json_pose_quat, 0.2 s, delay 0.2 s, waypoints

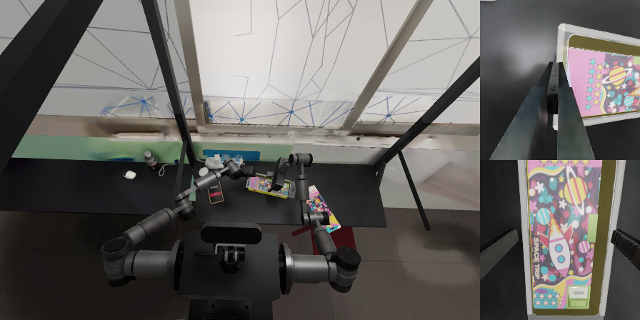R 504 -203 74, 7 20 -98, 98 -20 3, 91. L 547 -70 57, 24 -34 -91, -15 -94 31, 0. Camera -134 -8 1361, 52 -1 -85, 2 -100 3
{"right": {"position": [0.504, -0.203, 0.074], "rotation": [0.055, -0.769, -0.630, -0.093], "gripper": 0.091}, "left": {"position": [0.547, -0.070, 0.057], "rotation": [0.169, 0.976, -0.055, 0.130], "gripper": 0.000}}

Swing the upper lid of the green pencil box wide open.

{"right": {"position": [0.505, -0.198, 0.071], "rotation": [0.056, -0.769, -0.630, -0.091], "gripper": 0.092}, "left": {"position": [0.549, -0.067, 0.055], "rotation": [0.168, 0.977, -0.051, 0.123]}}
